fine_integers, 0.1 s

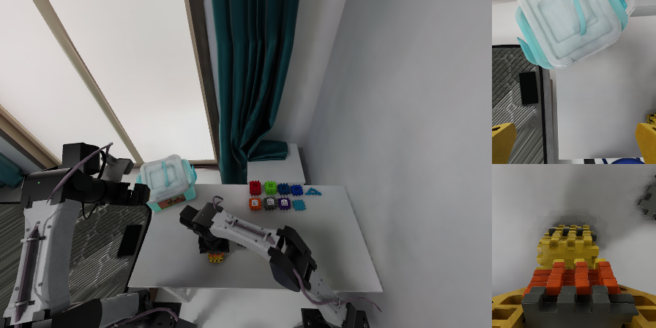R 200 96 83, -1 1 -100, 8 -100 -1, 44. L 274 352 320, 49 0 -87, -2 -100 -2, 94. Camera -56 -26 840, 67 3 -75, 4 -100 -1
19993,9637,8252,-31311,-1205,125,4373,27356,35202,32014,-30285,359,-7941,9400

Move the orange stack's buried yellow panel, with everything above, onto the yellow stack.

19987,10489,8308,-31277,-1074,64,4010,27360,35199,32025,-30284,359,-7949,9400
